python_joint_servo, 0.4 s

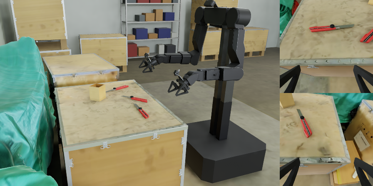R joints -7 8 0 -87 1 0 33, 618 -272 118, 87 -10 -49, -3 -99 15, 99. L joints 5 -8 1 87 1 1 -35, 601 273 98, 83 10 -55, 4 -99 -12, 99. Torso joints 40. Base. Camera 1276 1584 628, -31 -89 -34, -95 33 0
right.servo_j([-0.118, 0.141, -0.006, -1.514, 0.011, -0.008, 0.583])
right.gripper.move(0.099)
left.servo_j([0.086, -0.138, 0.010, 1.514, 0.017, 0.017, -0.617])
left.gripper.move(0.099)
torso.move(0.040)
base.move(0.000, 0.000, 0.000)

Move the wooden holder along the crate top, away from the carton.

base.move(0.018, 0.008, 0.001)
